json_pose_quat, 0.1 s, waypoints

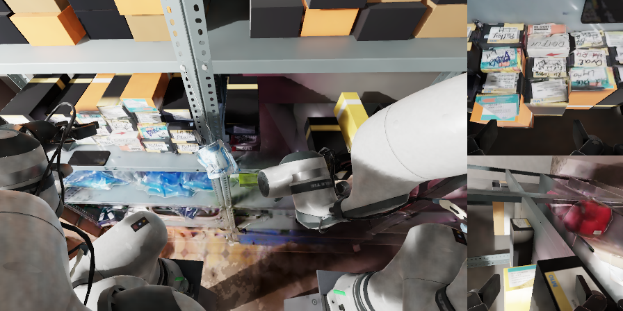R 364 -289 77, 41 -83 -38, -16 34 -93, 89. L 350 520 278, 84 -1 -54, 0 100 0, 89. Camera -46 39 711, 58 7 -81, 8 -100 -4
{"right": {"position": [0.364, -0.289, 0.077], "rotation": [0.127, -0.185, 0.809, -0.543], "gripper": 0.089}, "left": {"position": [0.350, 0.520, 0.278], "rotation": [0.478, 0.001, 0.878, -0.003], "gripper": 0.089}}

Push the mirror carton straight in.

{"right": {"position": [0.403, -0.287, 0.076], "rotation": [0.128, -0.182, 0.793, -0.567]}}
